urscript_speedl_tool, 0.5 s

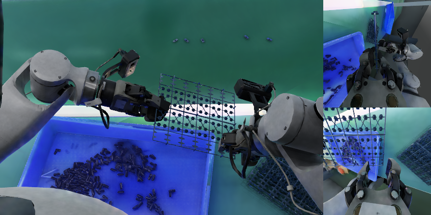R 66 715 339, -39 88 29, 90 43 -9, 49. L -74 664 425, 91 41 -9, 41 -91 -4, 5. Camera 858, -10 84 54, 99 12 0

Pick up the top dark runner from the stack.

speedl(in_tool([0.030, -0.006, -0.064, 0.69, -0.04, 0.15]), a=5) # right
rq_move(149) # right
speedl(in_tool([-0.004, -0.030, -0.067, -0.33, -0.11, 0.04]), a=5) # left
rq_move(255) # left
